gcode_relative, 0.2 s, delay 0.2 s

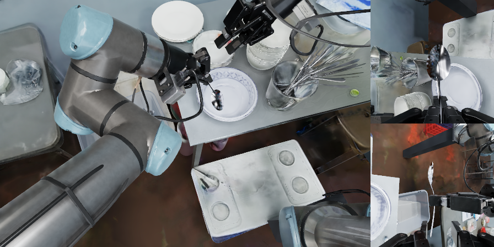R 470 -211 334, 0 71 -70, 0 70 71, 40. L 438 -157 272, 1 -69 -73, 0 73 -69, 5. Camera 148 -4 756, 37 -13 -92, -32 -95 0

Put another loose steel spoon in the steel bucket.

T1 G91 G1 X0.0 Y0.0 Z0.0 A0.0 B0.0 C0.0 S40.5
T2 G91 G1 X0.2 Y-10.5 Z12.2 A0.0 B0.0 C0.0 S0.0
